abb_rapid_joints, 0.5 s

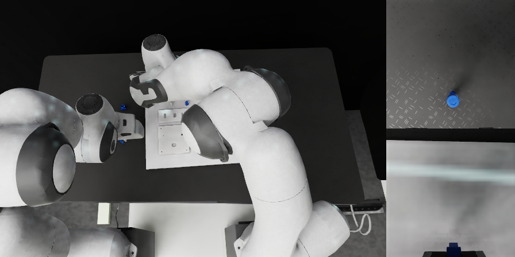R joints 27 42 3 -104 0 147 70, 560 69 46, -1 3 -100, 7 -100 -3, 8. L joints -3 8 -1 -162 0 170 39, 357 223 77, -1 0 -100, 3 -100 0, 34. Camera 15 -39 1057, 35 0 -94, -4 -100 -1
T_ROB_R: MoveAbsJ [26.9,42.2,2.5,-104.2,0.0,146.6,70.0], vmax, fine, tool0;
T_ROB_R: g_MoveTo 8.1;
T_ROB_L: MoveAbsJ [-3.1,7.8,-1.4,-162.4,0.4,170.0,38.6], vmax, fine, tool0;
T_ROB_L: g_MoveTo 33.6;

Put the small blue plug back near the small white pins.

T_ROB_R: MoveAbsJ [26.5,42.3,2.2,-102.7,-2.4,144.9,71.8], vmax, fine, tool0;
T_ROB_R: g_MoveTo 0.0;
T_ROB_L: MoveAbsJ [-2.7,8.4,-1.7,-162.0,0.3,170.0,38.7], vmax, fine, tool0;
T_ROB_L: g_MoveTo 33.4;
